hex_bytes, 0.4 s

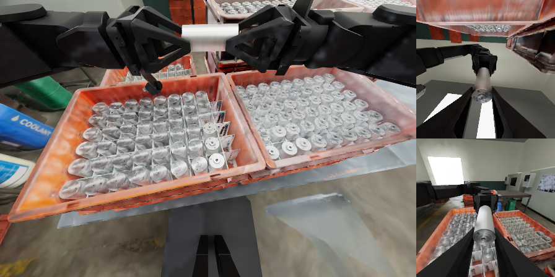R 41 89 243, -100 0 0, 0 0 100, 34. L -40 91 244, 100 0 -2, 2 0 100, 34. Base. Camera 444, 0 87 50, 100 0 0

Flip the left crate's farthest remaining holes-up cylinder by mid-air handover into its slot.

7B67CA80582B7CE81DD197F57FE7D58057FD8062E6800800800
